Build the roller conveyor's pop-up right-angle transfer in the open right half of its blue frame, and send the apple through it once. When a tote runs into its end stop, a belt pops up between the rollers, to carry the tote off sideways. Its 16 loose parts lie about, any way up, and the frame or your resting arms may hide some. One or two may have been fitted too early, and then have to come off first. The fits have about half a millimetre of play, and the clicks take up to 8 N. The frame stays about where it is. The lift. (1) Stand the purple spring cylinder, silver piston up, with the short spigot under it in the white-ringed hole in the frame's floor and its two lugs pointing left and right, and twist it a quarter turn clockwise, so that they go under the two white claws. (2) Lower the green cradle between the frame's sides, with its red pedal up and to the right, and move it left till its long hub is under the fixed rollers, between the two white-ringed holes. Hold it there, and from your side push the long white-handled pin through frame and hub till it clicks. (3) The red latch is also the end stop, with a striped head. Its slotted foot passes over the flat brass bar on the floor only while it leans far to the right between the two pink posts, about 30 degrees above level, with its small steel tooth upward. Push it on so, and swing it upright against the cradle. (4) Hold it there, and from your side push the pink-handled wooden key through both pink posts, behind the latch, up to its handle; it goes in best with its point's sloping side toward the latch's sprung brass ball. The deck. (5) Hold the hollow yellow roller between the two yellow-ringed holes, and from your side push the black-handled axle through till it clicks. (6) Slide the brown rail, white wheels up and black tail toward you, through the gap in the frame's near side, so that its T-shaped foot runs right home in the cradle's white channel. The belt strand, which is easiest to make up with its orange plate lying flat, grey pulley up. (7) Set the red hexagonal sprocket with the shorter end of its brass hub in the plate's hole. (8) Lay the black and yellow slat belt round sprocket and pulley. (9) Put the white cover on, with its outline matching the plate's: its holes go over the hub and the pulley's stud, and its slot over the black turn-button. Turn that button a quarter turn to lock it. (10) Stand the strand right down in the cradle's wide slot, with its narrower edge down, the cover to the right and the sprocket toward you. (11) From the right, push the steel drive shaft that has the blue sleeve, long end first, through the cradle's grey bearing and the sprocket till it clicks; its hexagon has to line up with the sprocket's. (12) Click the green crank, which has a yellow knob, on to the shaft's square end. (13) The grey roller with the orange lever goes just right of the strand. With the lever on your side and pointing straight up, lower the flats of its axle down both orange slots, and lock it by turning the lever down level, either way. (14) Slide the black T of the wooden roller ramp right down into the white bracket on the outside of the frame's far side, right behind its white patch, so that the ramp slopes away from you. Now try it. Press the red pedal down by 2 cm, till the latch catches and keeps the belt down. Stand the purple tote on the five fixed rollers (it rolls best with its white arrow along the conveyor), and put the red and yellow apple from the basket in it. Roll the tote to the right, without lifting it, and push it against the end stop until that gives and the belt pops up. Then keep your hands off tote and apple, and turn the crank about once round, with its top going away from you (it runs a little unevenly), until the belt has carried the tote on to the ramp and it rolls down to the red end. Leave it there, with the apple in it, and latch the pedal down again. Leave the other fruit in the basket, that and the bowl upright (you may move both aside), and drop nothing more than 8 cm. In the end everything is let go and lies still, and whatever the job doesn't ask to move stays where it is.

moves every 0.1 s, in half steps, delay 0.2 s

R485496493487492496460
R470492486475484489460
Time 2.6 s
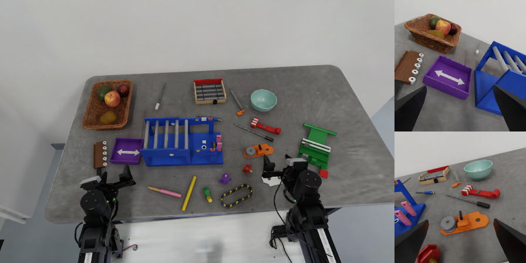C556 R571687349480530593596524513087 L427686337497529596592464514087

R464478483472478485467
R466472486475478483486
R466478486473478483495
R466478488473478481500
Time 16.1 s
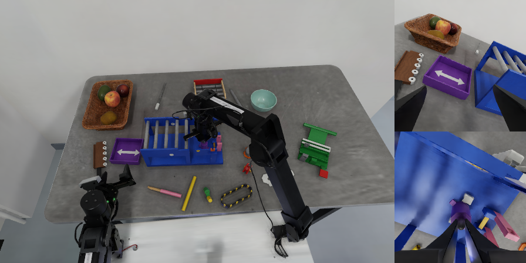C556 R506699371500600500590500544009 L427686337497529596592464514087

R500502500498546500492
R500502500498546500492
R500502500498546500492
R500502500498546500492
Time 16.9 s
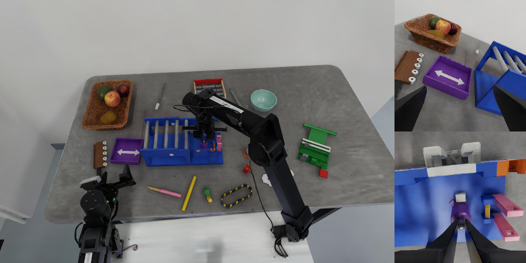C556 R505699371500600499600500492009 L427686337497529596592464514087

R500502500498548500492
R500502500498548500492
R500502500498546498492
R500502500498546498492
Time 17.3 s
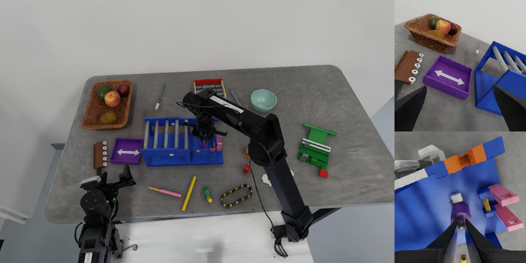C556 R505699371499600499594500465009 L427686337497529596592464514087

R500502500498546500492
R500502500500546500492
R500502500500546500492
R500502500500530500492
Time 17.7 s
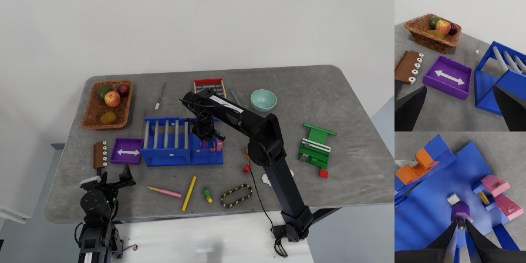C556 R505699372499600499581500441009 L427686337497529596592464514087

R500502500500516498492
R500502500500508498492
R500502500500506498492
R500502500500504498532
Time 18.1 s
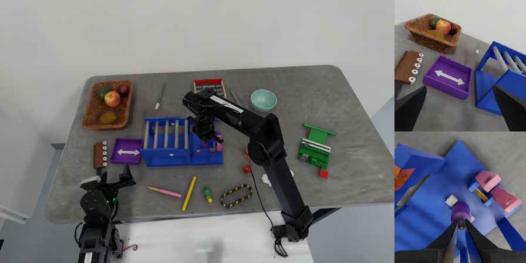C556 R505699372499600499572500431009 L427686337497529596592464514087

R500502500500504498532
R502500498498502498524
R504498499498500498506
R504498499
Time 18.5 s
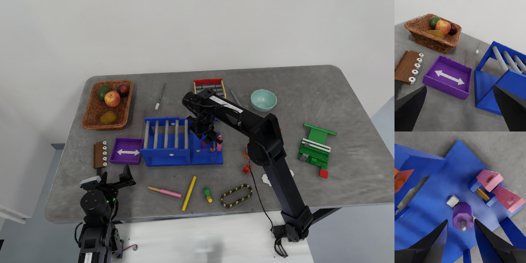C556 R504700372499600500570501429034 L427686337497529596592464514087

hold
hold
hold
hold
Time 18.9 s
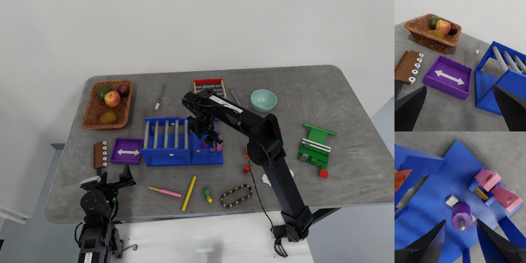C556 R505699372500600499570500429040 L427686337497529596592464514087

R500476500
R500452500502496502500
R495428503504496503500
R488416508505496505500
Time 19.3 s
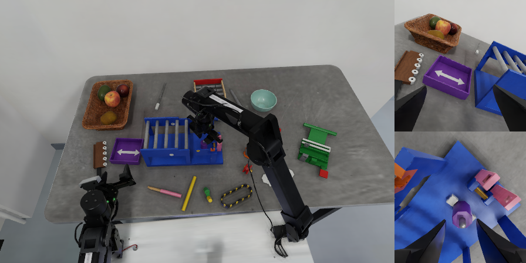C556 R504697372499600499570500429040 L427686337497529596592464514087

R517422529508506503500
R549436541506516501500
R571458547504522499500
R573472544503522496500
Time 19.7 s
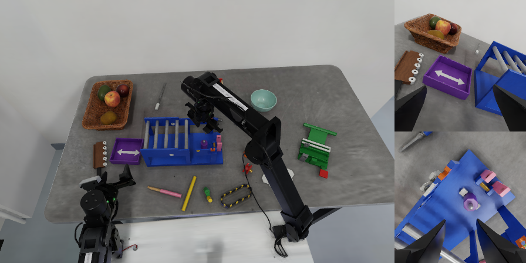C556 R504682377495600505569507428040 L427686337497529596592464514087

R554484530503516496500
R554484526502516498500
R560486527502518498500
R568480529504522499500
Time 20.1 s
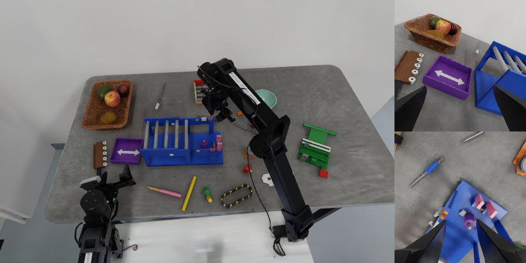C556 R517677385498600507559507420040 L427686337497529596592464514087

R572480527505522497500
R571482523505520497500
R573484521503520496500
R546488514502514498500
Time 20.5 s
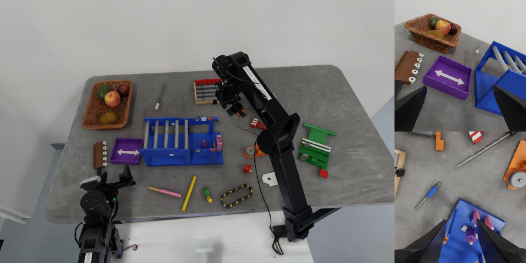C556 R530674391501600510548508413040 L427686337497529596592464514087

R547486512502514498500
R555484512504516499500
R574482515505522497500
R552486514504516499500
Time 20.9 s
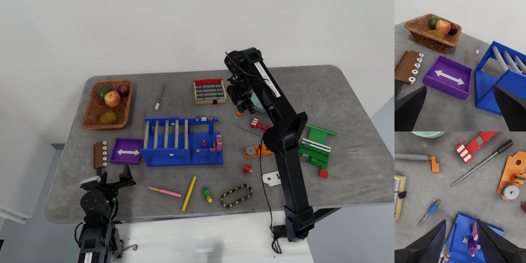C556 R540672394503599510539508408040 L427686337497529596592464514087

R549488509502514498500
R556486506502516498500
R576484508505522497500
R554486504505516497500
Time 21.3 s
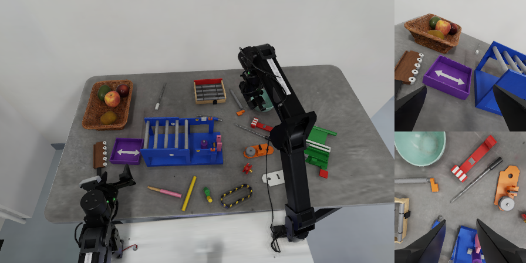C556 R551670397506599511529509405040 L427686337497529596592464514087

R548488503504514499500
R555488502502516498500
R577484502503522496500
R553486499503514496500
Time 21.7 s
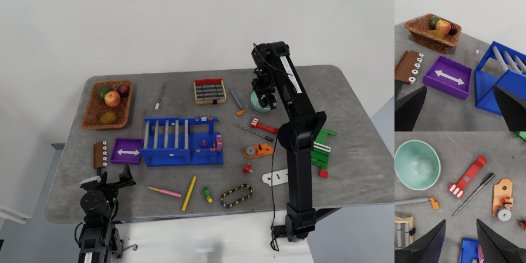C556 R563669398510599512519510402040 L427686337497529596592464514087

R550488495502514498500
R556486492502516498500
R577486491505522497500
R552490493503516496500
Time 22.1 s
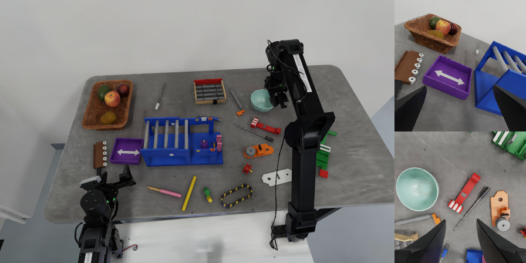C556 R572667398513599511510510401040 L427686337497529596592464514087

R548492492503514496500
R555492488502518498500
R576490483503522496500
R553492489503516496500
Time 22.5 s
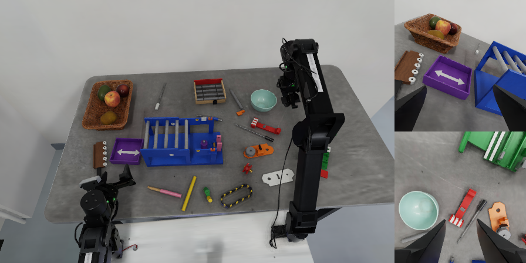C556 R585666396516598510497511401040 L427686337497529596592464514087

R549496488503514496500
R554498483501518496500
R575496477503524494500
R550496483503516496500
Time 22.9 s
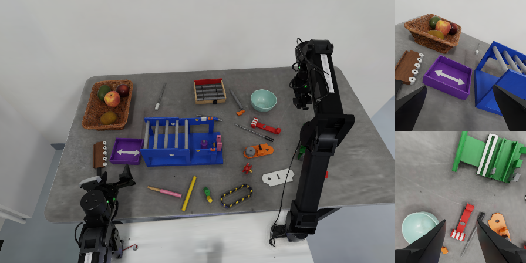C556 R597665394519598508486511402040 L427686337497529596592464514087

R544502482501514496500
R551510475498516498500
R569514468499522496500
R549506478501516496500
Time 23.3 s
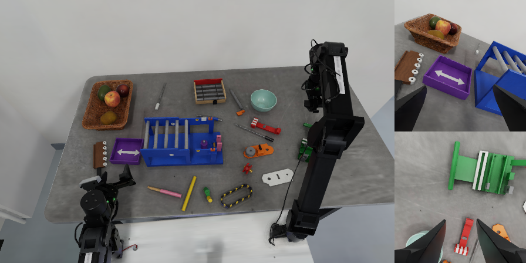C556 R606665391522597506477511403040 L427686337497529596592464514087

R532520481500512498500
R527542474496510499500
R536552468494514499500
R523558472496510499500
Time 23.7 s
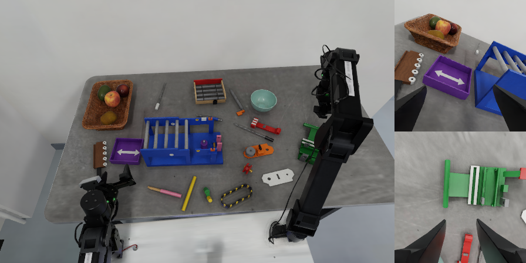C556 R617670384524597500466509406040 L427686337497529596592464514087

R507562475496504499500
R498560479496502501500
R500540488
R498530487500502500500
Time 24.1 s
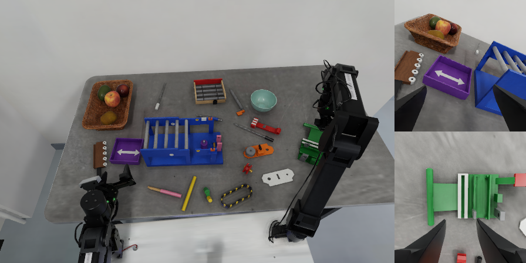C556 R620683378523597493461502408040 L427686337497529596592464514087

R497528485500500500500
R495528483498500500500
R494524487
R496516491500500500500
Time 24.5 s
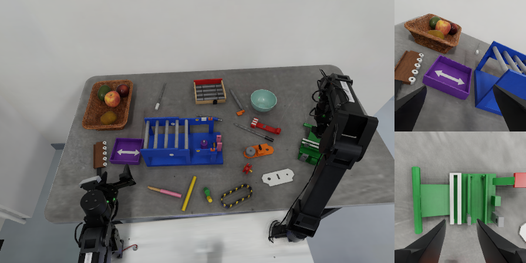C556 R619690375522597490460500408040 L427686337497529596592464514087

R497512493
R497510493
R497510491500500500500
R497510493
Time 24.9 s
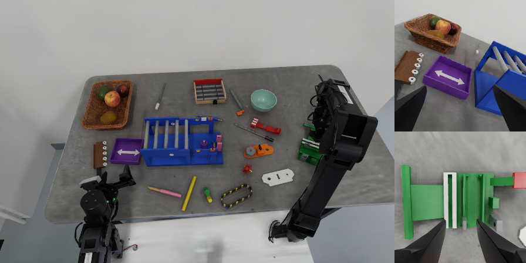C556 R619694373522597489460498408040 L427686337497529596592464514087

R497512493500500500500
R497506495
hold
hold
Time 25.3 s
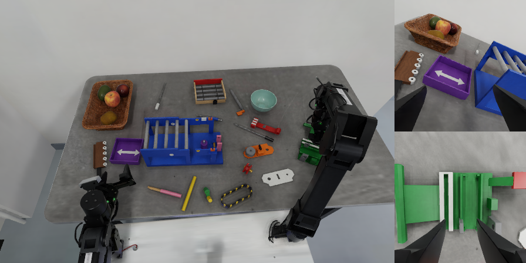C556 R618696371522597488460497408040 L427686337497529596592464514087

hold
hold
hold
hold
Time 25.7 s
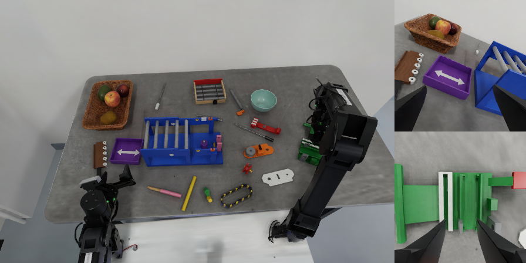C556 R618696371522597488460498408040 L427686337497529596592464514087

hold
R507516497500502500476
R511534494502502500476
R515544495502500500486
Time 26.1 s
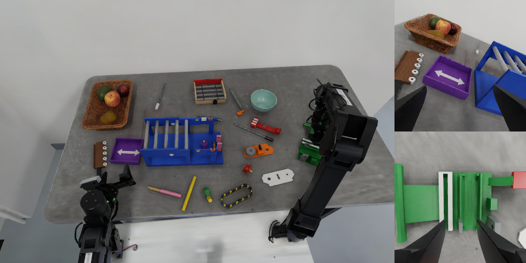C556 R618696371522597488460498408035 L427686337497529596592464514087

R515542497
R510528500
R506524499
R506524499
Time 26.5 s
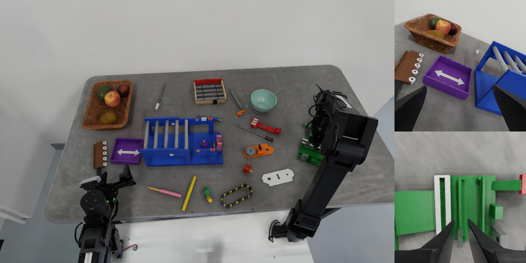C556 R620703370522597489459499409016 L427686337497529596592464514087

R506526499
R504522499
R504518499
R504520499
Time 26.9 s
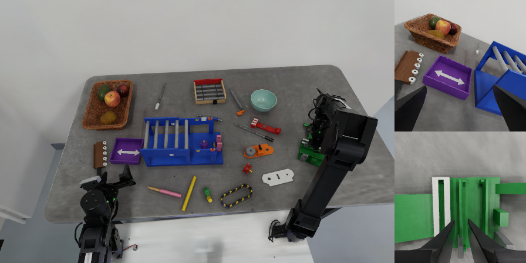C556 R622707369522597490459500409016 L427686337497529596592464514087

R504520499
R502520498
R502514498
R500510498
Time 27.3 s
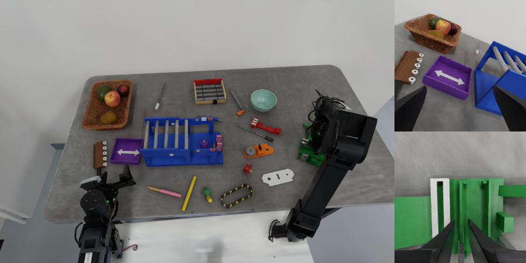C556 R622709369522597490459500409016 L427686337497529596592464514087

R500506500
R500506500
R500504500
hold
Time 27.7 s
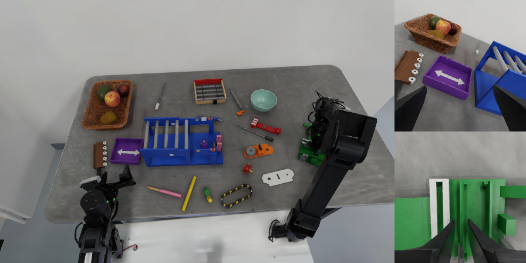C556 R622710369522597490459500409016 L427686337497529596592464514087

hold
hold
R500500500502500500484
R500500502502502500484
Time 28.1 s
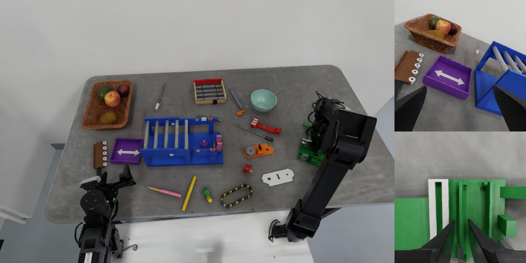C556 R622711369522597489460499409016 L427686337497529596592464514087

R500500500502500500495
hold
hold
hold
hold
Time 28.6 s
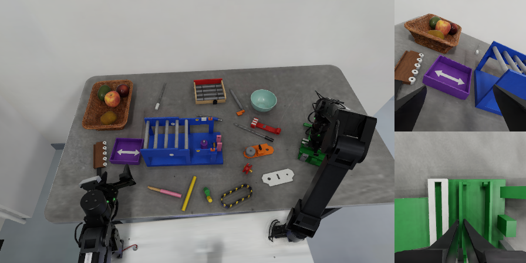C556 R622711369522597490460499408005 L427686337497529596592464514087

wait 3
R500476500 L505458507493504505460
R500454500 L510416514486508510460
R488448508498494500496 L511398528486510512467
R479458516498486498496 L510422536486510512487
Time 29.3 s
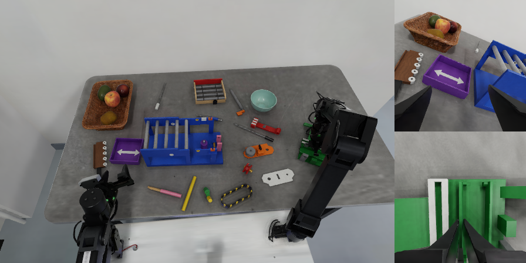C556 R622709369521597490459499409005 L428682338498532595593465514064

R470470519496480497496 L507440540482508511500
R481478513496486497496 L505460527488506508500
R481478515498484498496 L504464535490506508500
R472476519498478498496 L506464548486506508500
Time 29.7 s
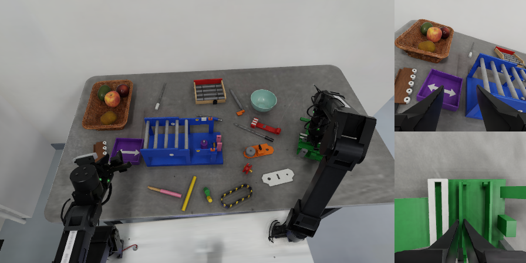C556 R618703372521597492467499406005 L430667343501539592595472510041

R461474525498472498496 L509450561486508510500
R472480517498480498496 L505468541491504506500
R475480516498480498496 L504480547490504508500
R469476517498478498496 L505480560488506508500
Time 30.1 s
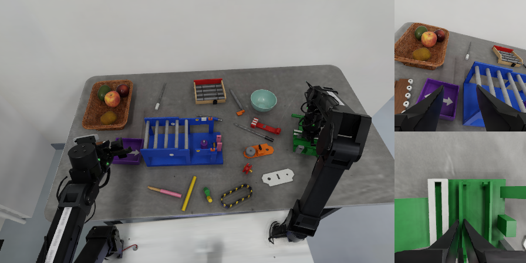C556 R612701376521597494479499402005 L432659351504545589597476508041

R457474523498472498496 L509472575488508510500
R471480515498480498496 L507482552491504506500
R473480513498482498496 L509494552491504506500
R467478514499478496496 L507496564488506508500
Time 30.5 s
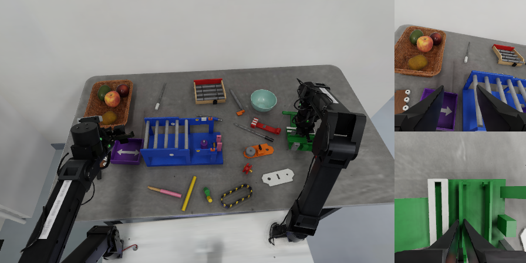C556 R606698379522598497493498400005 L433655362505550586598481505041

R456476520499472496496 L510496581488508508500
R471480513499480496496 L506498556493506507500
R476480512499482496496 L510506555491506506500
R468480510498478498496 L512512567491506506500
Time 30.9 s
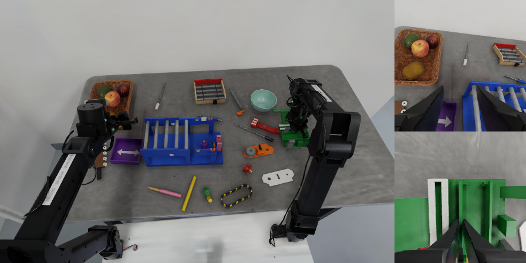C556 R598695382522598499507498400005 L435654373506555583599485503041

R455476514499472496496 L516514582488508508500
R470482511499480496496 L508514554491506506500
R470480509499482496496 L509520552493506507500
R466478508499478496496 L513526565493506507500
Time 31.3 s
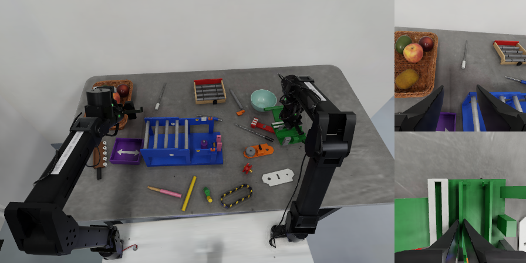C556 R592693383521598502519497402005 L437655383508560580599488500041

R455476510499472496496 L516534578491506506500
R470484507499480496496 L510528555491504504500
R473482505499482496496 L509528552493504505500
R464480506499478496496 L511538561493506507500
